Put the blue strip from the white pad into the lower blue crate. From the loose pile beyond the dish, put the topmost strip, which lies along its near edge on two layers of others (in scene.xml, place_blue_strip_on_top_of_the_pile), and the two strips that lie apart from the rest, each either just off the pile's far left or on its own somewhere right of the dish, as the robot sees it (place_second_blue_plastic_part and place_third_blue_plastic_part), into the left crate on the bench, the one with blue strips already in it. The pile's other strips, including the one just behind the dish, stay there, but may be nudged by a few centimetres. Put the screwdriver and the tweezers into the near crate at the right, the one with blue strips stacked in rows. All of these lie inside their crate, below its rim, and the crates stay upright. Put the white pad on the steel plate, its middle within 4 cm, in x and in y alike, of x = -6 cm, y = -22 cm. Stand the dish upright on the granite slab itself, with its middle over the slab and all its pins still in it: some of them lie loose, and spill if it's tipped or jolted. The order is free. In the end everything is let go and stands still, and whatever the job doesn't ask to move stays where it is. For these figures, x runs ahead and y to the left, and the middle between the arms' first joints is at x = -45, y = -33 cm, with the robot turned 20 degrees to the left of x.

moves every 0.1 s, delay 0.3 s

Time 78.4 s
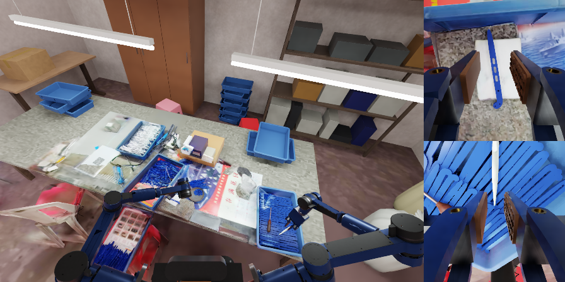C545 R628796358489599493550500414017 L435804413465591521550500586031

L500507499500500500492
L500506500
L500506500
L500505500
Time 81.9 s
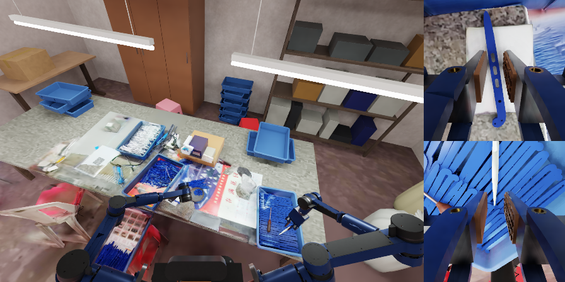C545 R628796358489599493550500414017 L435816413464591521550500587015

L500500499500500500495
L500501500500500500495
L500500500500500500495
L500498499500500500505
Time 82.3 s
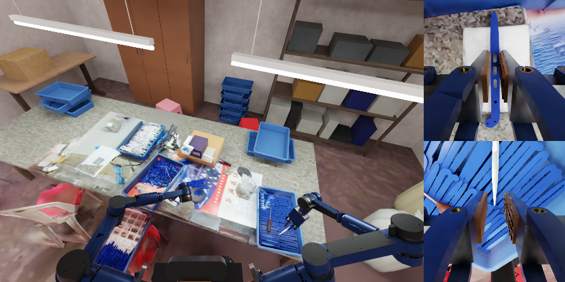C545 R628796358489599493550500414017 L435816413464591521550500586009

L500496500
L501491500
L500487501
L500486501
L500490501
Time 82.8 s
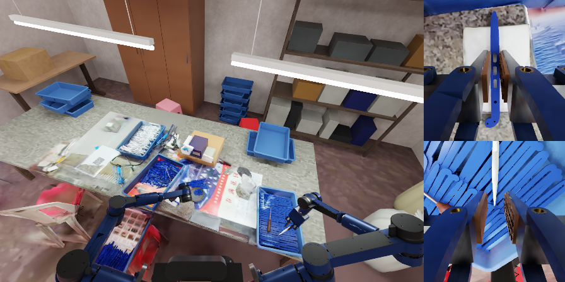C545 R628796358489599493550500414017 L435815412464591521550500586009

L500489501
L500487500
L500486500
L500489501
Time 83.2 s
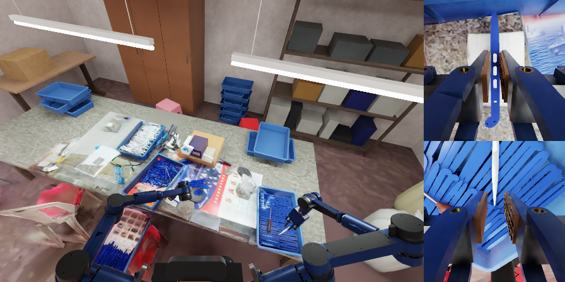C545 R628796358489599493550500414017 L435810412464591521550500586009

L500489501
L500487500
L500486501
L500490501
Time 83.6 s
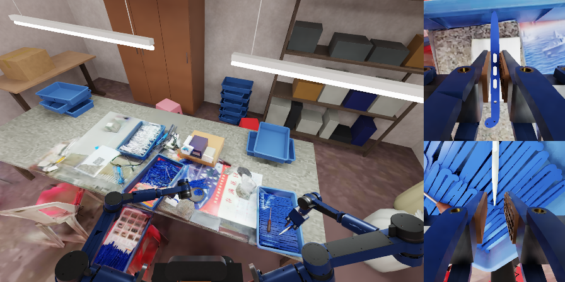C545 R628796358489599493550500414017 L435805412464591521550500586009

L500490501
L500487500
L501485500
L500490501
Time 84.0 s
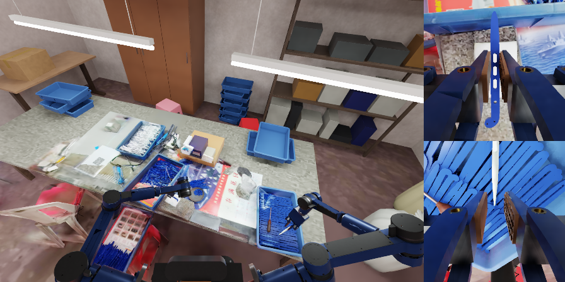C545 R628796358489599493550500414017 L435800412464591521550500586009

L500496501
hold
hold
hold
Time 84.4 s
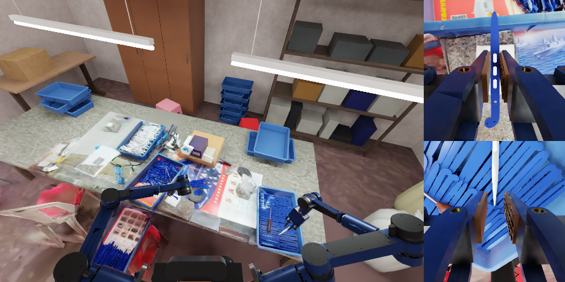C545 R628796358489599493550500414017 L435796412464591521550500586009

L493501498499499500500
L475503491498495500500
L452506482497490501500
L433507472495486502500
L422506462494483503500
L419502456495483503500
